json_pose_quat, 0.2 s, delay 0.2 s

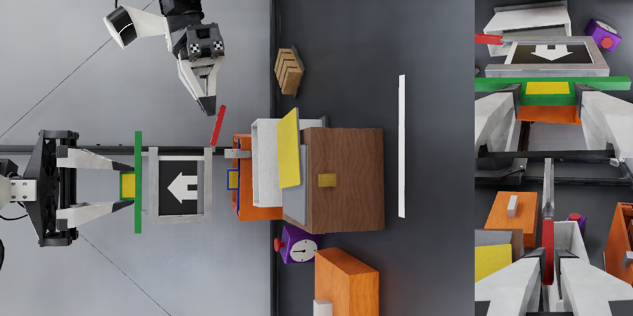R 174 -61 181, 2 98 -19, 100 -1 5, 7. L 168 52 302, 2 1 -100, 0 100 1, 40. Camera -297 11 227, 98 1 -17, -17 0 -98
{"right": {"position": [0.174, -0.061, 0.181], "rotation": [0.433, -0.536, -0.554, -0.468], "gripper": 0.007}, "left": {"position": [0.168, 0.052, 0.302], "rotation": [0.012, 0.001, 1.000, 0.003], "gripper": 0.040}}

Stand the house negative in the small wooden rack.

{"right": {"position": [0.170, -0.023, 0.223], "rotation": [0.430, -0.544, -0.550, -0.465], "gripper": 0.024}, "left": {"position": [0.167, 0.051, 0.303], "rotation": [0.013, 0.002, 1.000, 0.001], "gripper": 0.000}}
